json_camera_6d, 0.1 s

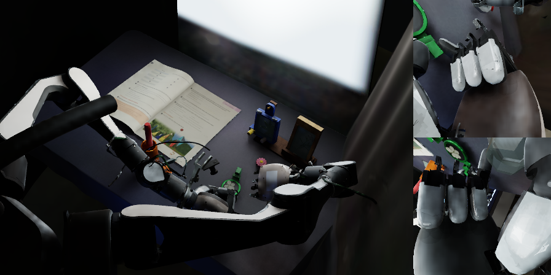R 196 171 1222, 2 74 67, 95 19 -25, 44, tips 21 103 76, 23 33 83, 9 71 10, 26 66 -2, 39 65 -17. L 49 168 1248, 21 18 96, 74 61 -28, 13, tips 37 -83 74, 36 -39 78, 25 -66 19, 40 -65 2, 52 -63 -12. Camera 1119, 0 -62 -79
{"right": {"position": [0.196, 0.171, 1.222], "rotation": [0.312, -0.645, 0.697, 0.950, 0.194, -0.246], "gripper": 0.044, "thumb": [0.021, 0.103, 0.076], "index": [0.023, 0.033, 0.083], "middle": [0.009, 0.071, 0.010], "ring": [0.026, 0.066, -0.002], "little": [0.039, 0.065, -0.017]}, "left": {"position": [0.049, 0.168, 1.248], "rotation": [0.637, -0.771, -0.001, 0.741, 0.612, -0.277], "gripper": 0.013, "thumb": [0.037, -0.083, 0.074], "index": [0.036, -0.039, 0.078], "middle": [0.025, -0.066, 0.019], "ring": [0.040, -0.065, 0.002], "little": [0.052, -0.063, -0.012]}}

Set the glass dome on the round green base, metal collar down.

{"right": {"position": [0.196, 0.171, 1.222], "rotation": [0.313, -0.645, 0.697, 0.950, 0.196, -0.245], "gripper": 0.000, "thumb": [0.021, 0.103, 0.076], "index": [0.023, 0.033, 0.083], "middle": [0.009, 0.071, 0.010], "ring": [0.026, 0.066, -0.002], "little": [0.039, 0.065, -0.017]}, "left": {"position": [0.052, 0.179, 1.246], "rotation": [0.641, -0.768, -0.010, 0.736, 0.617, -0.278], "gripper": 0.000, "thumb": [0.037, -0.083, 0.074], "index": [0.036, -0.039, 0.078], "middle": [0.025, -0.066, 0.019], "ring": [0.040, -0.065, 0.002], "little": [0.052, -0.063, -0.012]}}
